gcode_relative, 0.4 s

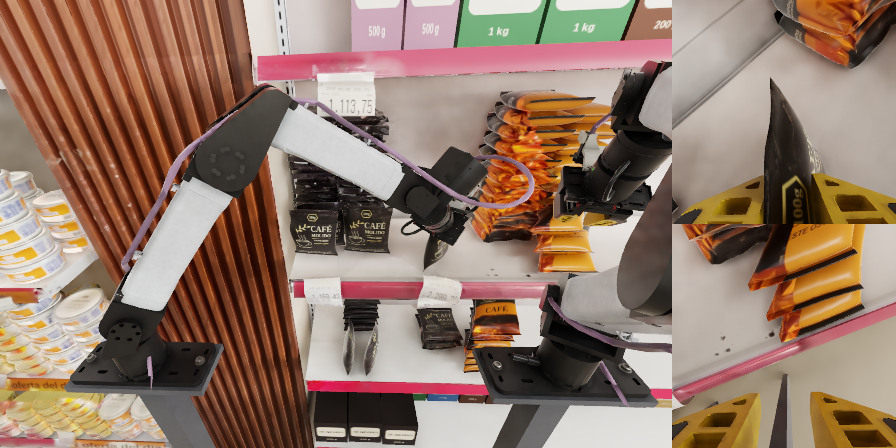R 176 -393 548, 47 -17 -86, -35 -94 0, 26. L 282 -211 478, 72 -40 -56, -61 -75 -24, 19. Camera -271 -15 801, 86 6 -50, 5 -100 -4

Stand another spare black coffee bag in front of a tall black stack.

T1 G91 G1 X0.0 Y0.0 Z0.0 A0.0 B0.0 C0.0 S25.7
T2 G91 G1 X-34.1 Y20.9 Z20.9 A3.1 B-6.3 C-21.2 S0.0
